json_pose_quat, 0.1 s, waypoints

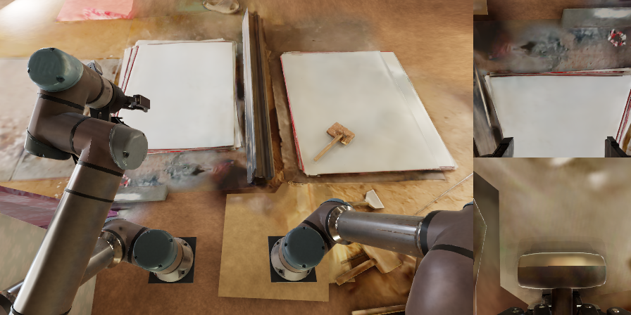R -229 -622 16, 21 -4 -98, 38 92 4, 22. L 366 287 519, 49 0 -87, 0 100 0, 88. Camera -133 -41 1069, 51 2 -86, -1 -100 -2
{"right": {"position": [-0.229, -0.622, 0.016], "rotation": [0.107, 0.197, 0.975, -0.001], "gripper": 0.022}, "left": {"position": [0.366, 0.287, 0.519], "rotation": [0.251, -0.001, 0.968, 0.002], "gripper": 0.088}}

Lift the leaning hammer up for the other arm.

{"right": {"position": [-0.228, -0.621, 0.050], "rotation": [0.104, 0.195, 0.975, 0.000], "gripper": 0.000}}
